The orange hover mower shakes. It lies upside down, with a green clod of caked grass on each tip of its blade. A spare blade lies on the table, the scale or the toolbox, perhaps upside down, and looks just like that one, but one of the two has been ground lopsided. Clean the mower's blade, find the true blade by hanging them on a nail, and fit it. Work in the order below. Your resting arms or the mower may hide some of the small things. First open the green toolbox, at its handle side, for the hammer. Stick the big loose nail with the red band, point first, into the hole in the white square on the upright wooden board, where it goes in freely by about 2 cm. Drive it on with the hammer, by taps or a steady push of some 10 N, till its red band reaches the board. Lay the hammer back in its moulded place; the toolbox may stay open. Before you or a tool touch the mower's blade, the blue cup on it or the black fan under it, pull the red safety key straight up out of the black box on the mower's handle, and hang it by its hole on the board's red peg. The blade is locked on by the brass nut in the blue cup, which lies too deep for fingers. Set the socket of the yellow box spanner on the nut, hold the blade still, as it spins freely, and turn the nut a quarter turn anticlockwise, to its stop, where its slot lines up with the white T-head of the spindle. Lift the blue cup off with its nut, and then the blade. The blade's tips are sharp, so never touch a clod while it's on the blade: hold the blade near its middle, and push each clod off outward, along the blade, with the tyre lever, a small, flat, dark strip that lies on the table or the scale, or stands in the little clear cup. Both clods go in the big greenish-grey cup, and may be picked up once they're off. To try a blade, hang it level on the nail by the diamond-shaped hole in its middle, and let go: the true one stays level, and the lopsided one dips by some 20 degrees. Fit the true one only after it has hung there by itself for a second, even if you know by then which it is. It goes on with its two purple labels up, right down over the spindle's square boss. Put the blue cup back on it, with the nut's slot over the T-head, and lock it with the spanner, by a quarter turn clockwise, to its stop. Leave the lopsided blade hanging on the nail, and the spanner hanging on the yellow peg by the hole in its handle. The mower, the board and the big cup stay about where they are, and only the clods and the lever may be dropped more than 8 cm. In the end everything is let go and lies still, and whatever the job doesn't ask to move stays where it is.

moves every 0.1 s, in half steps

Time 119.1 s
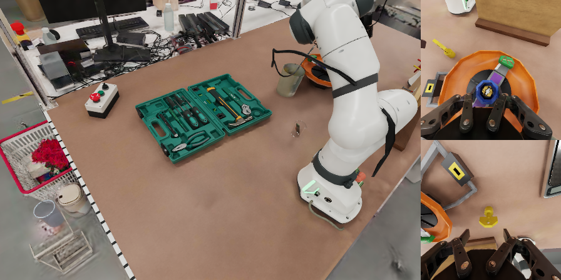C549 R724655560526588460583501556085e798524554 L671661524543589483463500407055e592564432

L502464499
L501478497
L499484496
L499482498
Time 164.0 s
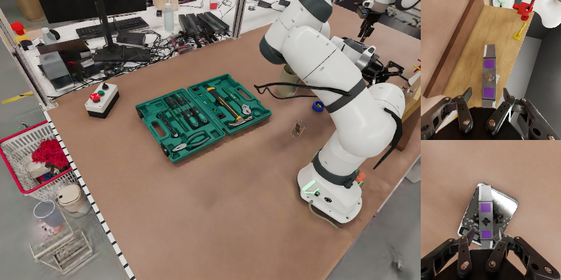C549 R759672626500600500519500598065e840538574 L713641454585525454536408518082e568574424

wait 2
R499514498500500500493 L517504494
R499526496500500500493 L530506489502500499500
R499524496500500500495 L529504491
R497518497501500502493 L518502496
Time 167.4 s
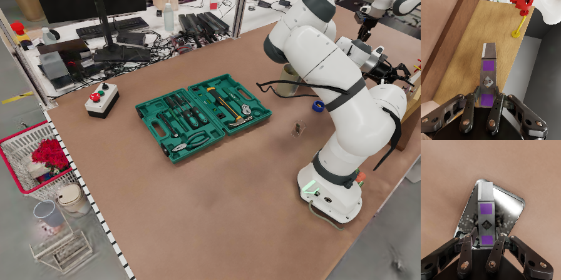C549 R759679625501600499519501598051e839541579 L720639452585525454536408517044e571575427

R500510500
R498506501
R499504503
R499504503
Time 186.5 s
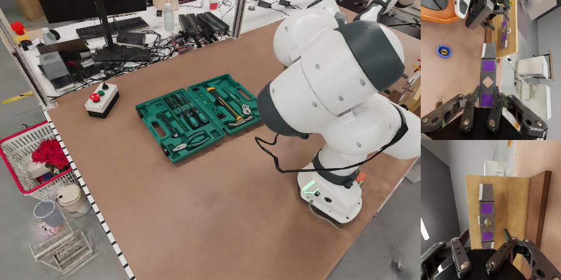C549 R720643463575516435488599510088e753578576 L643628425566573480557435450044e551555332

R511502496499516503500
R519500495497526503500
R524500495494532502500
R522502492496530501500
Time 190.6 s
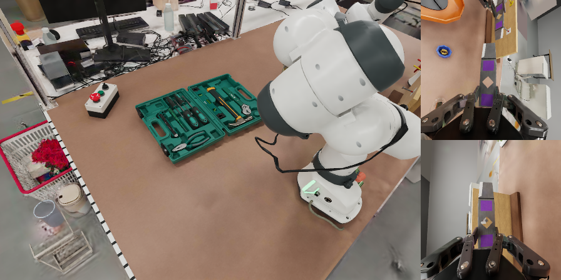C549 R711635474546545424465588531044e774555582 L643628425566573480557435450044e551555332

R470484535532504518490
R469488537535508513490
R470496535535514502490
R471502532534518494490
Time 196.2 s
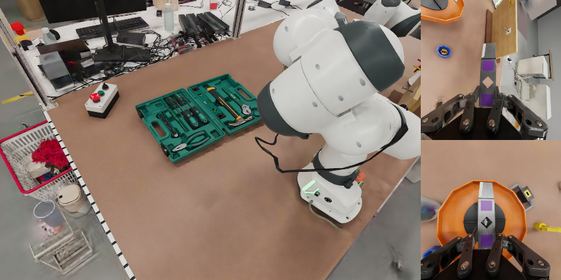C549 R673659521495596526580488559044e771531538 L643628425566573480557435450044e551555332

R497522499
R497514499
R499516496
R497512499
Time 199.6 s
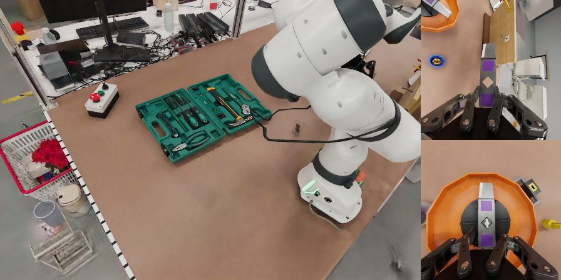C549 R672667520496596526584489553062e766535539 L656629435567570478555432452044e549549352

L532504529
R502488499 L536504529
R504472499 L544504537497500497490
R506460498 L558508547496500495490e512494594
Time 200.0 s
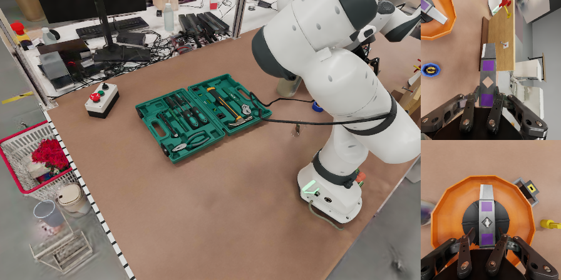C549 R672663520495596526584489553062e767533539 L664629441569568476554429454044e551546365

R506474498 L542506533
R509478501 L535504532497500497490
R513474506497500497500 L535506536
R516460509495500498500 L556508547496500495490
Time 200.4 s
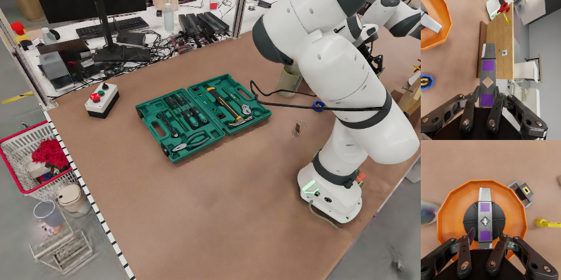C549 R673657521496597525584489554062e772530538 L673630448571566475552427455044e553547379

R514472503 L547504534
R523480511494500496505 L538504533497500497490
R534480517489500493505 L536504538497498497490
R538468528487500494500 L557508545496500495490
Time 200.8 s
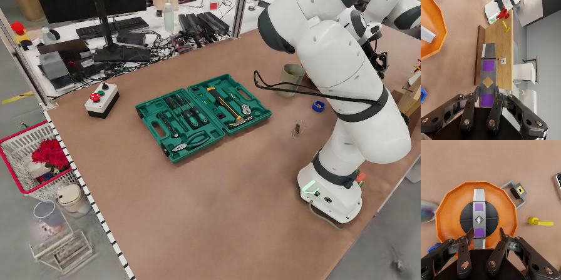C549 R678652524499598520584490554067e778526536 L683631456573563473550425457044e558547392

R526478514492500496500 L546504532
R535490515490500495505 L538504533497500497490
R546494526485500493505 L537504537497500497490
R558486547482500492500 L559508544496502495490
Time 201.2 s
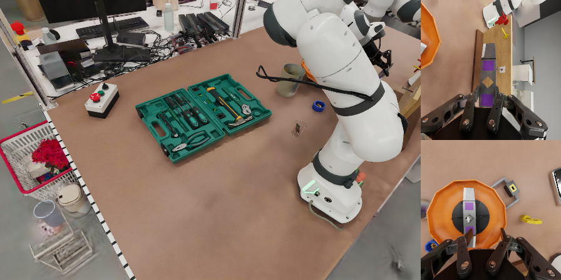C549 R686649530503599511583491555072e786523534 L693632463574561472548422459044e563550403

R536490523490500495500 L548504531
R536494516489500493505 L535508515493498492490
R548496527484500491505 L531514503486498486490
R561490548479502491500 L551522505485500482490
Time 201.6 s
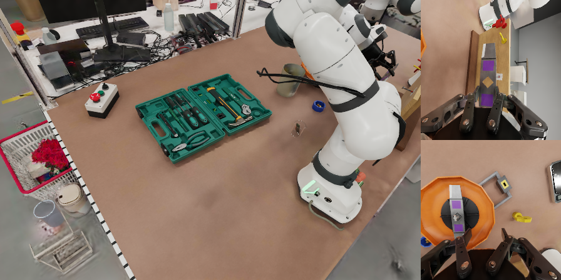C549 R695647536509600501583492555077e793520530 L702635465578553468542416465044e566556413

R558496542480500492500 L552526496486502484490
R557504532480500492500 L539520483486500484490
R557508538479500491500 L524520474484500480490
R556514541479500491506 L518518478489498483490
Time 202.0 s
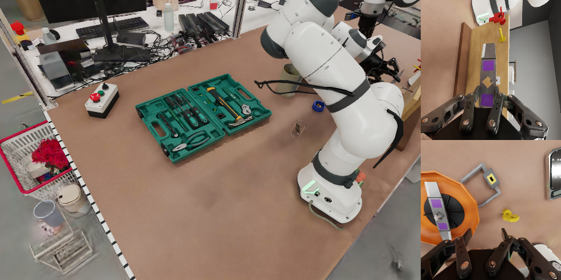C549 R708648545515598486583495556078e796519528 L710640461584539462531408475044e566569421

R554520535479500491506 L520514484491500488490
R551526534481500490500 L519508487493500492490
R546528532482500492500 L511502494496500495490
R536526527485500493500
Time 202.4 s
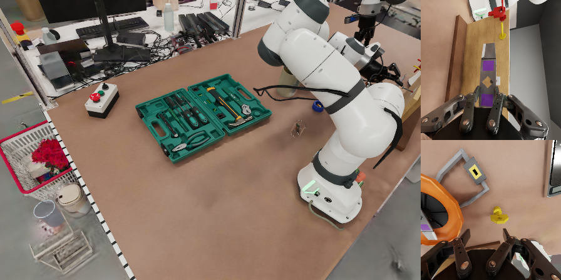C549 R718653552521594474583497556083e795520534 L713642458586533461526406480044e566575423

R529524521487502494500 L495498504
R523520515490500495500 L498496501
R516514513492500496500
R512512510494500496500
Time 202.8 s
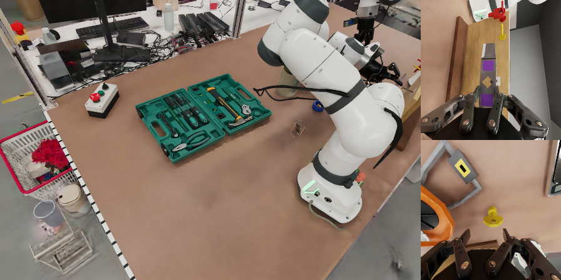C549 R723657555524591467583499555083e794521540 L713642459586533461527406480044e566575423

R512510508
R511510507495500498500
R509510507
R509512507495500498500
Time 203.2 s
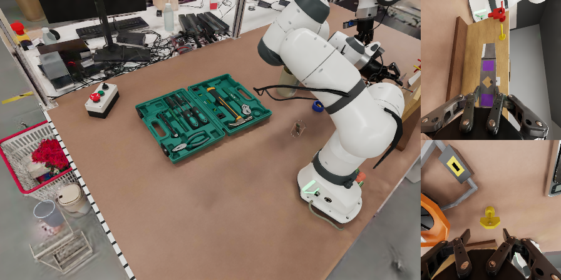C549 R725659557525590464583499555083e793522542 L713642459586533461527406479044e566575423

R507510508
R507508506497498497500
R503504503
hold
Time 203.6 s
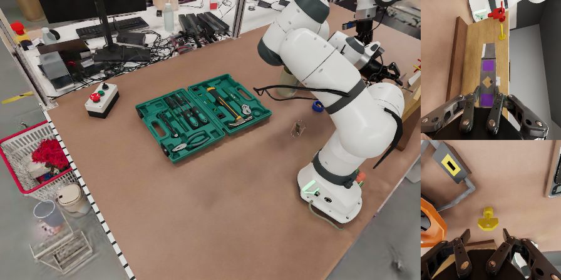C549 R726661558526589463583499556083e792523545 L713642459586533461527406479044e565575423

hold
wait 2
L508496493496500495490
L518492485492500490490
L525494480493500492490
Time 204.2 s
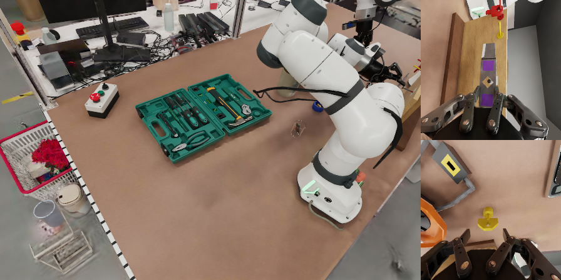C549 R726661558526589463583499556083e792523545 L714641456587528459523404483044e565577423

L525500482
L525504482
L525502482
L514514491
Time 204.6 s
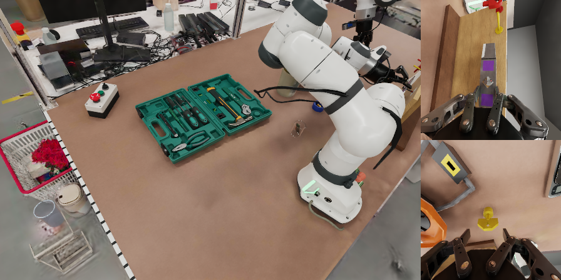C549 R726661558526589463583499556083e792523545 L719641452587528459523404483044e567578425

L506522498
L501518502499500498540
L503506501501500497540
L505500502502500499540
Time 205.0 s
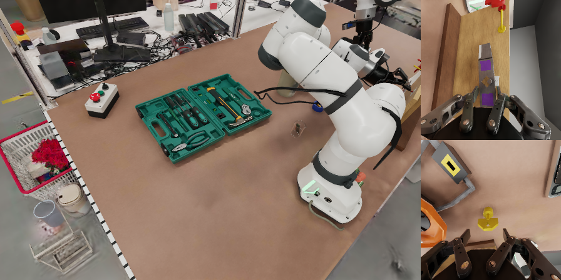C549 R726661558526589463583499556083e792523545 L719643452587528459522404483056e567580426

L503502501500500500537
L501506502500500500529
L501506502500500500520
L503504501500500500511
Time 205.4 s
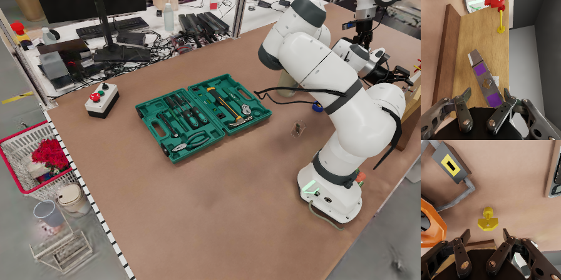C549 R726661558526589463583499556083e792523545 L719643452587528459522404482087e567580426

L502504499
L502504499
L503504501
L503504501
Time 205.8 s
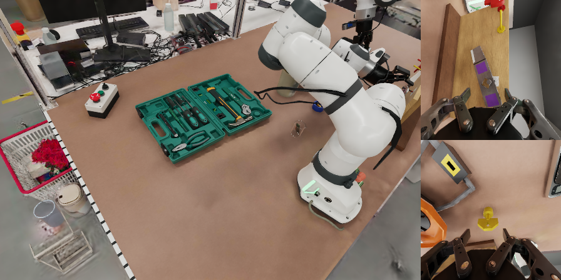C549 R726661558526589463583499556083e792523545 L719643452587528459522404482088e567580425

L503504501
L501504502
L501504502
L502504499
L494502502
L488500507
L482498509
L489498504
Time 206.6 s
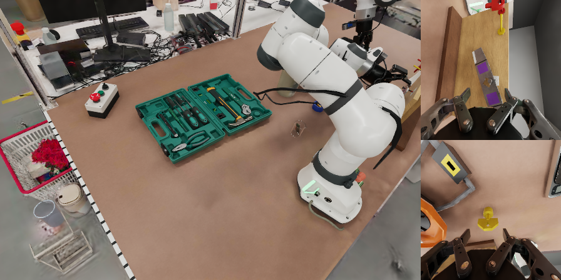C549 R726661558526589463583499556083e792523545 L717643454587527459522404483088e566580425

L492498501
L493498503
L485498506
L487498505
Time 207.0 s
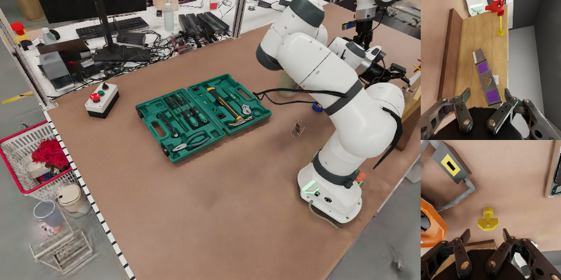C549 R726661558526589463583499556083e792523545 L715642455587527459522404483088e565579424

L494500500
hold
hold
hold
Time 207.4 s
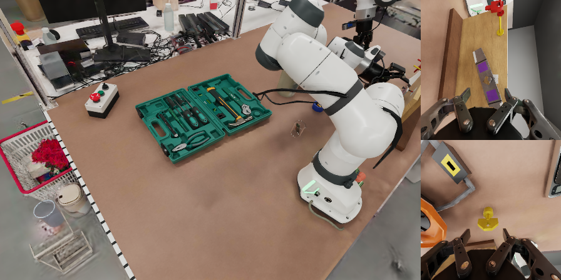C549 R726661558526589463583499556083e792523545 L715642455587527459522404483088e564578423

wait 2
L481496518510504503500
L460486536517510504500
L443478547521514505500
L441480543523514504500
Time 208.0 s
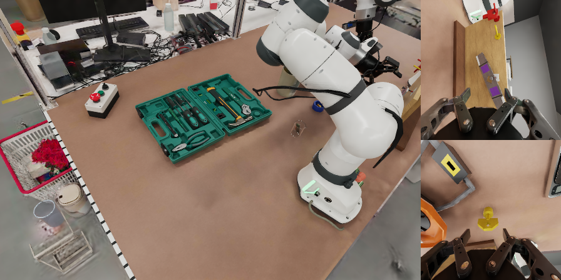C549 R726661558526589463583499556083e792523545 L706639462583536458523408468088e564573421

L454488530520512501500
L450496521522514502500
L439504519529516504500
L430512511534514505495
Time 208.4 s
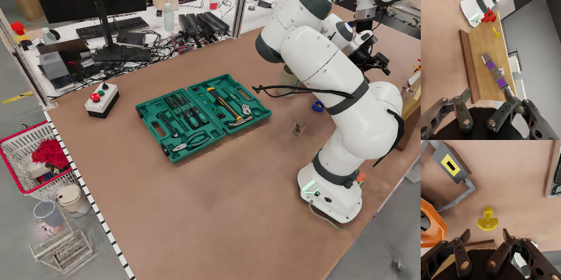C549 R726661558526589463583499556083e792523545 L695640467578546458521417448088e562569417

L430516502534514505495
L435522497534514505494
L438520500534514505500
L439520502534514505500
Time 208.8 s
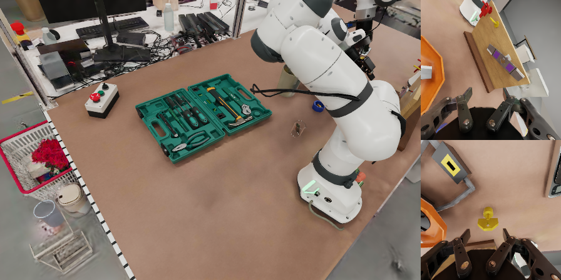C549 R726661558526589463583499556083e792523545 L681644468572559463517434427081e557564409

L439522502534516505500
L442528500532516505500
L445532501532516505500
L449538502532518505495
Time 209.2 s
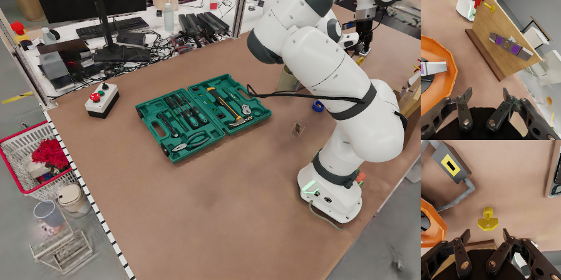C549 R726661558526589463583499556083e792523545 L669650469565570470509454412081e554561403

L451542501530518506495
L456548503529520508500e499484485
L460552502531520508500e502484489
L463554503529520510500
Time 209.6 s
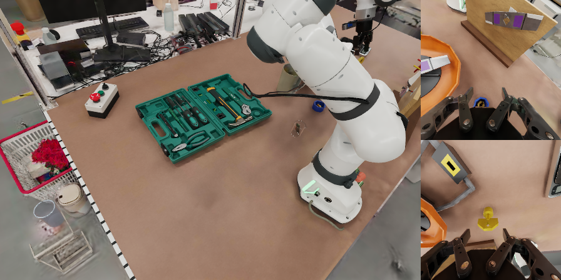C549 R726661558526589463583499556083e792523545 L660660469556580478497475403076e553559400

L466552500526518507500
L478534499517512504500
L484526502514510503500
L482524503515510505500
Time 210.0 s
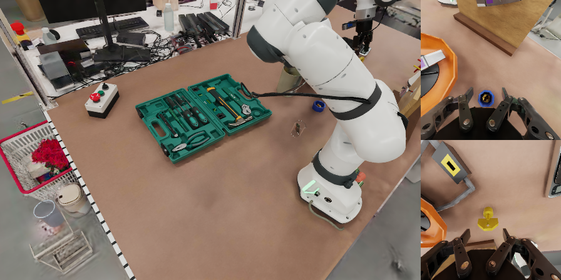C549 R726661558526589463583499556083e792523545 L655668470551585484488488401076e553558399

L481528501512508504500
L487522499511508502500
L490516502509506501500
L492512501507504502500
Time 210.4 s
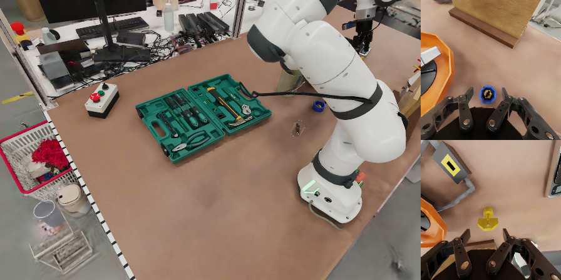C549 R726661558526589463583499556083e792523545 L652672470548587488483495402076e553558399

L492512501505504502500
L492512501505504502500
L492512501507506502500
L494514500507506502500
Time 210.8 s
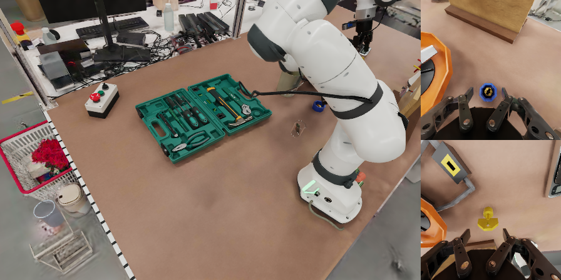C549 R726661558526589463583499556083e792523545 L650674470546588490479499402076e554557399

L496508500
hold
hold
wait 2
L501516502
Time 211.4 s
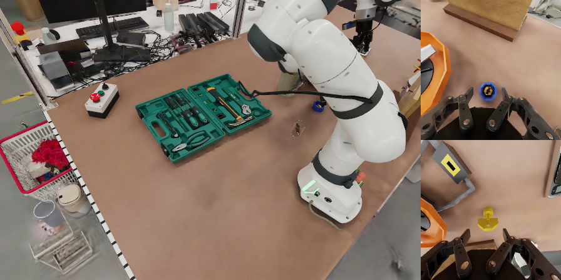C549 R726661558526589463583499556083e792523545 L650675470546588490479500402076e554558399

L501532502
L501542504
L503536503
L499530503
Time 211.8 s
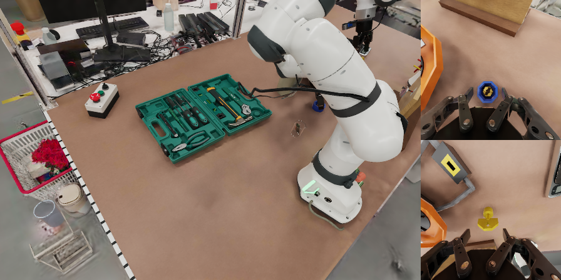C549 R726661558526589463583499556083e792523545 L650682470546588490479500402076e555560403

L499528503
L501516502500498500460
L503506501500498500460
L502500499500500500460
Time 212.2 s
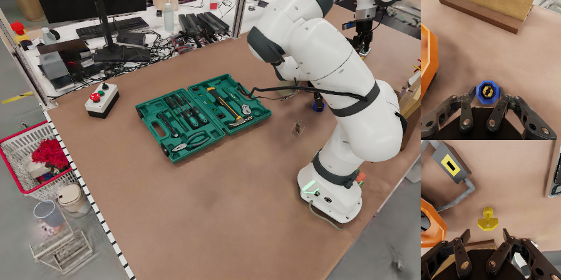C549 R726661558526589463583499556083e792523545 L650685471546588490479500402060e555562404

L499500498500500500460
L499500498500500500460
L499500498500500500460
L499500498500500500460
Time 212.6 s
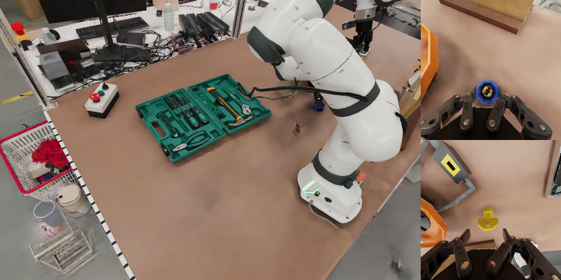C549 R726661558526589463583499556083e792523545 L650685471546588490479500402055e555561404

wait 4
L500474500
L500448500
L497434499
L497440497
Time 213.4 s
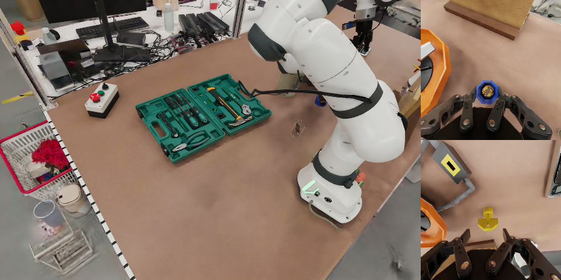C549 R726661558526589463583499556083e792523545 L650675471546589491480500402055e554558400

L501468497
L501490497
hold
hold
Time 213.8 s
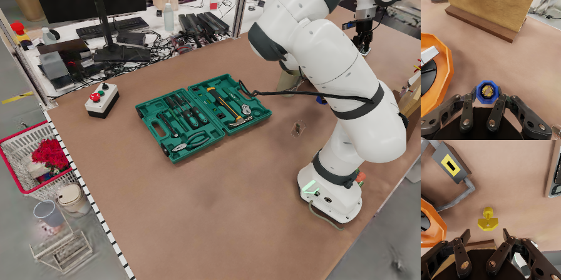C549 R726661558526589463583499556083e792523545 L650672470546589490479500402055e554556397

hold
hold
hold
hold
